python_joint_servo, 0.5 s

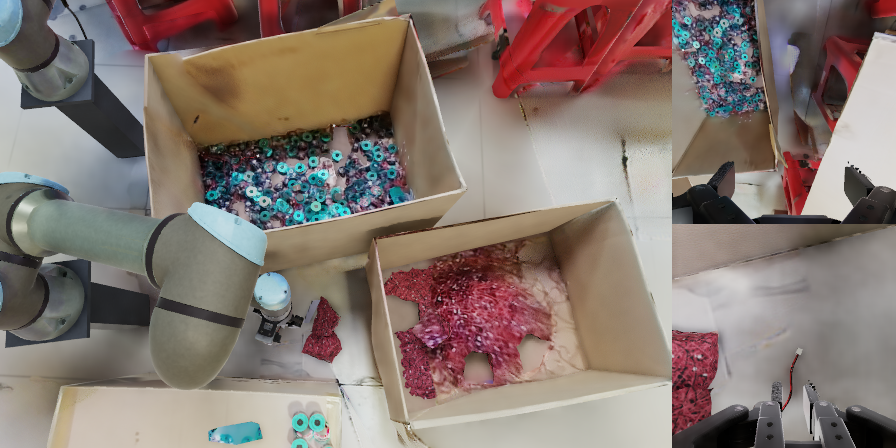R joints 68 -19 120 -191 -101 -87, 422 -344 59, -8 -17 -98, -91 42 0, 20. L joints 72 -126 111 -104 -83 -14, 377 318 825, 49 -2 -87, 3 100 0, 88. Camera 571 -405 1304, 3 25 -97, 99 -12 0
right.servo_j([1.188, -0.335, 2.094, -3.332, -1.767, -1.510])
right.gripper.move(0.020)
left.servo_j([1.256, -2.202, 1.937, -1.809, -1.448, -0.241])
left.gripper.move(0.088)

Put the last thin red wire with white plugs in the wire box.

right.servo_j([1.182, -0.288, 2.065, -3.350, -1.768, -1.516])
